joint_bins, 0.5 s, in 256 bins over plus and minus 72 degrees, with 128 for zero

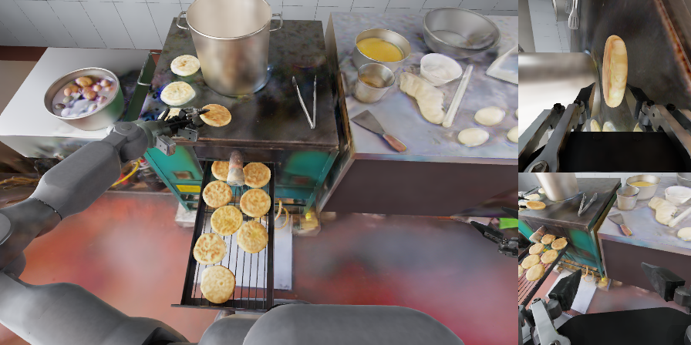R joints 8 -54 -33 120 86 -28 -49, 303 -443 418, 73 32 -60, 40 -92 0, 88. L joints 132 29 -84 -83 -3 -21 5, 694 274 274, 72 -53 -44, -36 26 -90, 41. Camera 107 63 948, 48 2 -88, 4 -100 0

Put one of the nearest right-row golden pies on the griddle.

128 128 128 128 128 128 128 255 125 122 130 124 130 126 135 144
